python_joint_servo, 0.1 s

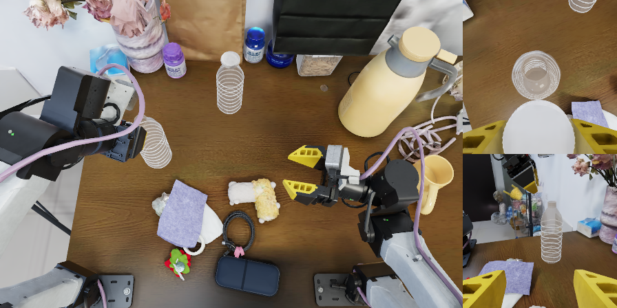R joints 6 55 18 37 -69 0, 217 -131 231, 26 97 0, 97 -26 0, 50. L joints -23 75 83 -67 -1 -3, 285 192 255, 47 -18 -86, -34 -94 2, 42. Camera 1 1 852, 37 -2 -93, -1 -100 2
right.servo_j([0.112, 0.962, 0.315, 0.645, -1.196, 0.002])
right.gripper.move(0.050)
left.servo_j([-0.400, 1.316, 1.448, -1.176, -0.015, -0.060])
left.gripper.move(0.042)

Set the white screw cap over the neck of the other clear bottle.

right.servo_j([0.106, 0.967, 0.312, 0.643, -1.206, -0.001])
left.servo_j([-0.402, 1.298, 1.436, -1.203, -0.027, -0.055])
left.gripper.move(0.038)
